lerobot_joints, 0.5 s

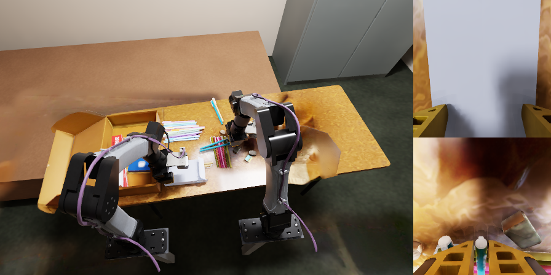R joints 7 118 79 -53 -10 87, 360 -155 22, -5 17 -98, -98 -17 2, 8. L joints -16 93 49 -42 18 73, 245 105 42, -1 -31 -95, -100 1 1, 60. Camera -128 -14 854, 53 -3 -85, -10 -99 -2
{"right_j1.pos": 7.4, "right_j2.pos": 118.1, "right_j3.pos": 79.4, "right_j4.pos": -52.8, "right_j5.pos": -10.1, "right_j6.pos": 87.0, "right_grip.pos": 9, "left_j1.pos": -16.5, "left_j2.pos": 92.8, "left_j3.pos": 49.4, "left_j4.pos": -42.1, "left_j5.pos": 17.5, "left_j6.pos": 73.1, "left_grip.pos": 65}

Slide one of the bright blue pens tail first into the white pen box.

{"right_j1.pos": 5.3, "right_j2.pos": 116.3, "right_j3.pos": 81.9, "right_j4.pos": -57.0, "right_j5.pos": -10.3, "right_j6.pos": 84.9, "right_grip.pos": 3, "left_j1.pos": -16.4, "left_j2.pos": 92.7, "left_j3.pos": 48.4, "left_j4.pos": -41.1, "left_j5.pos": 17.0, "left_j6.pos": 73.0, "left_grip.pos": 65}
